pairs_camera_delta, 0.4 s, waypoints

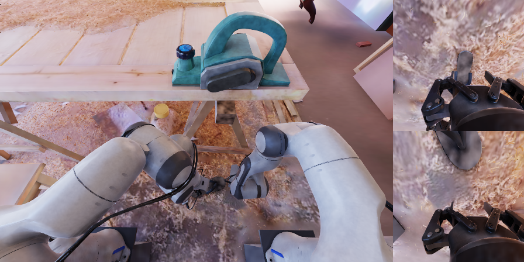R 301 365 1070, 1 56 83, 28 -80 53, 87. L -1 361 1006, 10 51 86, -45 -75 50, 88. Camera 1151, -1 -55 -84

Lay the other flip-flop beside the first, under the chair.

R: position x=+0 y=+0 z=+0 rotation rx=+0.2 ry=+0.3 rz=+0.2 grip=+1 | L: position x=+13 y=+4 z=+14 rotation rx=+0.0 ry=+2.2 rz=+4.3 grip=-1
